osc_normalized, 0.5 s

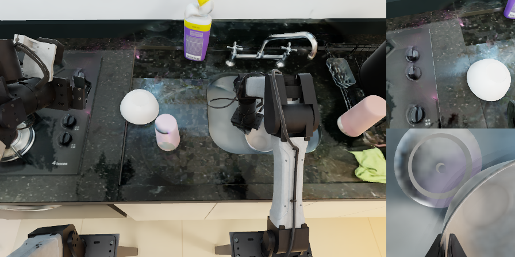R 402 -268 48, -14 -23 -96, -47 -84 27, 6. L 346 251 405, 75 -11 -65, -15 -99 -1, 98. Camera -5 -8 870, 45 -6 -89, -2 -100 5

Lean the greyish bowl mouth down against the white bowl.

[0.007, 0.000, 0.177, 0.003, -0.009, -0.003, 1.00, 0.000, 0.000, 0.000, 0.000, 0.000, 0.000, -1.00]
